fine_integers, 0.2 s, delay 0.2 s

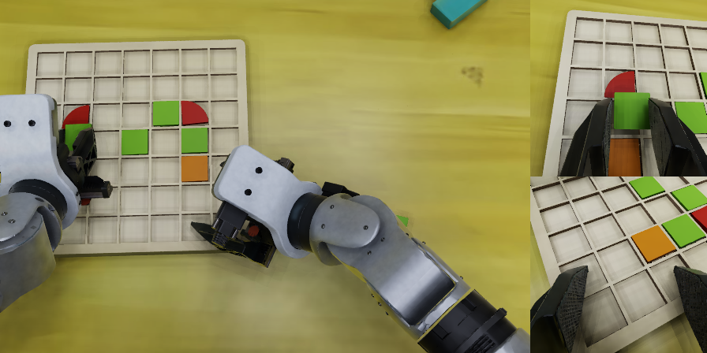R 299 31 16, 36 76 -55, 91 -41 3, 59. L 357 164 31, 78 -6 -62, 1 -99 11, 24. Camera 100 -19 705, 31 0 -95, 1 -100 0
29902,3076,1617,-20042,-13134,-11052,5883,35741,16393,3067,27392,869,13225,2360

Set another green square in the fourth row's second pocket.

28894,2568,-230,-20543,-13277,-10278,5908,35579,16825,1996,27407,882,13262,1704
